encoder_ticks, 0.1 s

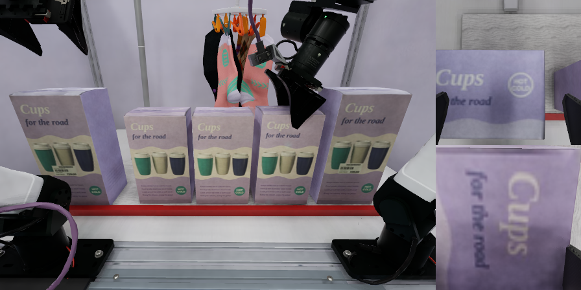R joints 30 76 80 -79 -25 -57, 187 -146 219, -2 49 -87, 100 1 -2, 80. L joints 0 49 90 -76 0 0, 173 309 362, 82 0 -57, 0 -100 0, 86. Camera -250 7 338, 92 1 -39, 1 -100 0
2386,2917,2953,1154,1759,1397,80,2047,2605,3075,1182,2045,2048,86

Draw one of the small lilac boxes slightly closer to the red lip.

2390,2914,2964,1146,1764,1406,70,2047,2605,3075,1182,2045,2048,86
